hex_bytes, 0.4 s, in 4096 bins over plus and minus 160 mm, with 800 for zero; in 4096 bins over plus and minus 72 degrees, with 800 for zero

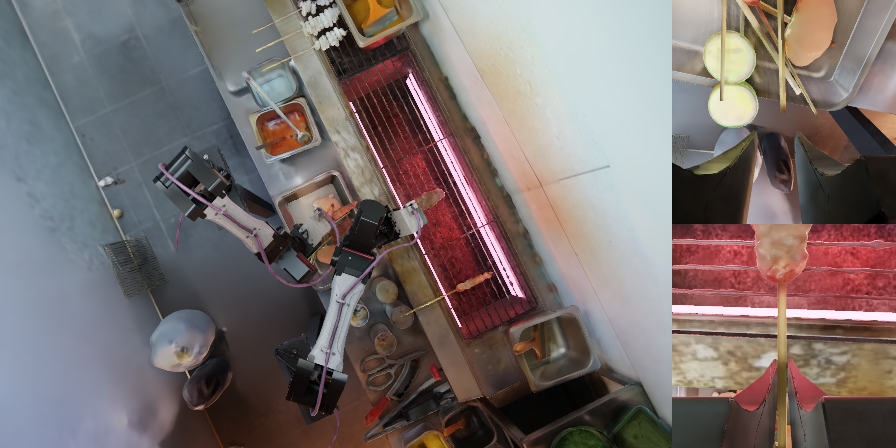R 141 1095 59, 65 66 39, 48 5 -88, 6. L -96 1228 -26, 35 93 7, 66 -19 -72, 28. Camera 1364, 0 100 5, 100 0 0

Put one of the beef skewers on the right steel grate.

8197F57EC8047FD805FFF7EA7F986C7FC80A7FFAFF
